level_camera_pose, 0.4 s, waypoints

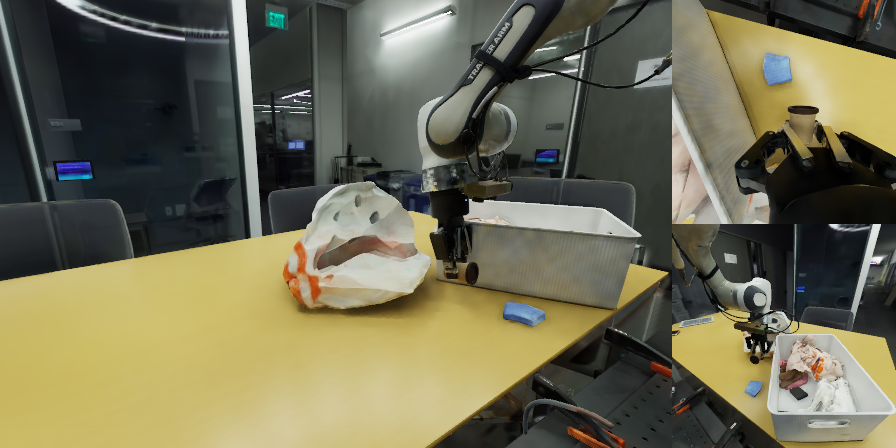R 247 267 630, 12 97 -19, -71 -5 -70, 40. Camera 341, 0 25 97, 100 1 0
R562567408512597481429495430040

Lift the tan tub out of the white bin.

R563574409514598485429499430000
